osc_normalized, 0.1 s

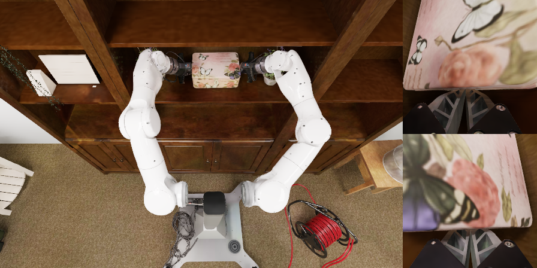R 658 -157 449, 55 49 -67, 78 -3 62, 0. L 651 105 449, 52 -52 -68, -80 -1 -60, 0. Camera -187 41 1264, 49 1 -87, 0 -100 -1

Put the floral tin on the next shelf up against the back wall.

[0.015, -0.068, -0.007, 0.004, 0.002, 0.007, 1.00, 0.016, 0.063, 0.001, -0.007, -0.008, -0.002, 0.05]
